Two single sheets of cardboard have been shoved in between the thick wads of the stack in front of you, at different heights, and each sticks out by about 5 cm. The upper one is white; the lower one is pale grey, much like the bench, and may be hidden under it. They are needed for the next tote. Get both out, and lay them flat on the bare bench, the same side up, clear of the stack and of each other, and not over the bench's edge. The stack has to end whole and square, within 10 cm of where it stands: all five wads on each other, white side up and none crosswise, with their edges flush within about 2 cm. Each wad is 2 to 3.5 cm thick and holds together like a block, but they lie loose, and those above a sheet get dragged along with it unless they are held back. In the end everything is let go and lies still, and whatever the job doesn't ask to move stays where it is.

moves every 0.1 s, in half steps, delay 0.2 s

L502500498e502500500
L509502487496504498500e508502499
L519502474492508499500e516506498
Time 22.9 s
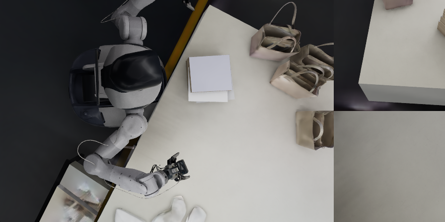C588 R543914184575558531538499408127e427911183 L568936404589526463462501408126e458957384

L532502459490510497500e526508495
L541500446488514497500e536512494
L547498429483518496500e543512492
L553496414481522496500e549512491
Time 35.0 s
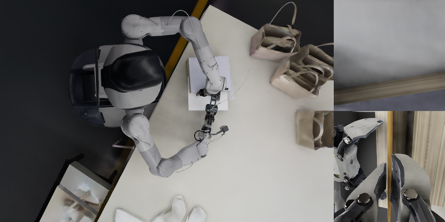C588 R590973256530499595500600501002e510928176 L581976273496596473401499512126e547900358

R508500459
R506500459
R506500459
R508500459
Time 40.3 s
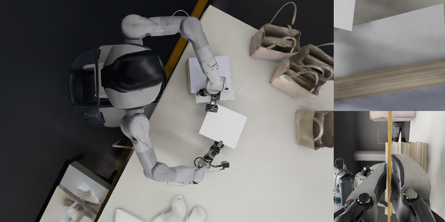C588 R605972206565500576500600500002e502925171 L581976273496596473401499511126e547900358

R524506498498520502498
R524504502498522502498
R514500503498514500498
R515500507500512500498
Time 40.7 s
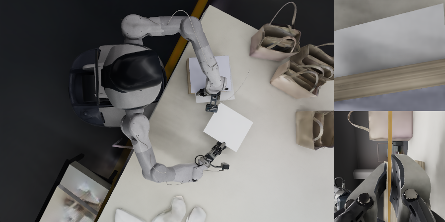C588 R610974205575502566498600499002e501924170 L581976273496596473401499511126e547900358

R523504506500516502498
R525504509498518502498
R521504510498516502498
R519502510500516502498
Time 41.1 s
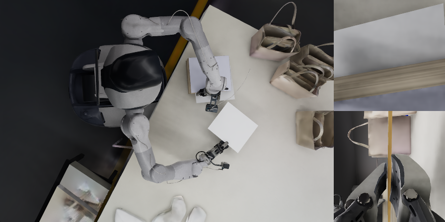C588 R615974206582503557498600499002e501924170 L581976273496596473401499511126e547900358

R521506508498518502498
R523506512498518502498
R522504514500514502498
R520506514498514502498
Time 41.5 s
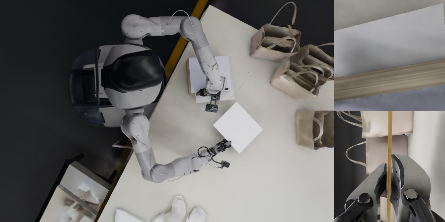C588 R620975206589505545496600498002e501924170 L581976273496596473401499511126e547900358

R523510512496516504498
R524510516499516506498
R522506514498514504498
R519508512498514504498
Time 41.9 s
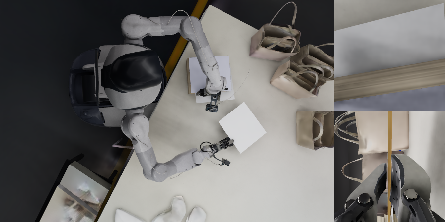C588 R625977208594508533492600497002e504925171 L581976273496596473401499511126e547900358

R521512512497516506498
R524514514497516506498
R522510514498514504498
R521512512498516504498
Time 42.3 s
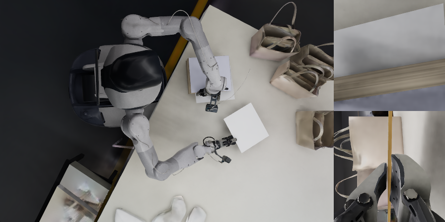C588 R630979210597513521488599497002e507926173 L581976273496596473401499511126e547900358

R523512512497516506498
R524510514497516506498
R521506510496514504498
R523508512496514504498
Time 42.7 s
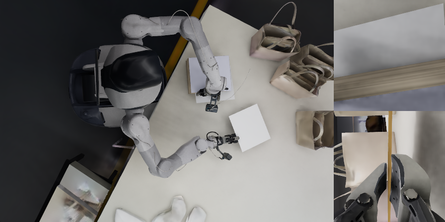C588 R634982211598517510483599496002e511928176 L581976273496596473401499511126e547900358

R525510507496518504498e523520524
R527510509499518506498e525522528
R523510508499516506498
R521512506498514504498
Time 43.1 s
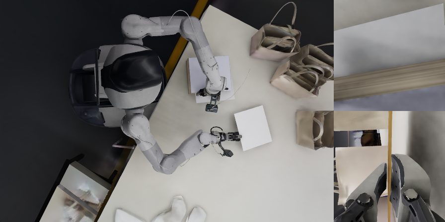C588 R638984213598521498479598496002e516931181 L581976273496596473401499511126e547900358

R519516506498514504498
R519520506496514504498
R515514505498510502498
R506512501
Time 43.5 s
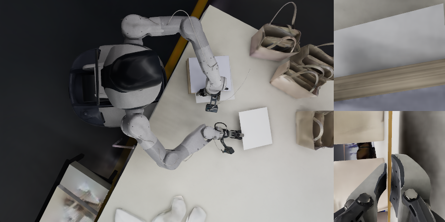C588 R642988214596525487475597497002e520934186 L581976273496596473401499511126e547900358

R502514496
R504514498501500510527
R510512499502500520527
R518502496505502526535
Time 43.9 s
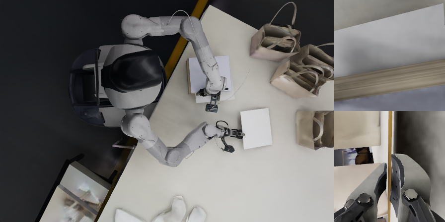C588 R643991214595528486471596498008e523934189 L581976273496596473401499511126e547900358

R522502498505504532519
R522502498505504534525
R522500498507502533517
R501496494505502526516
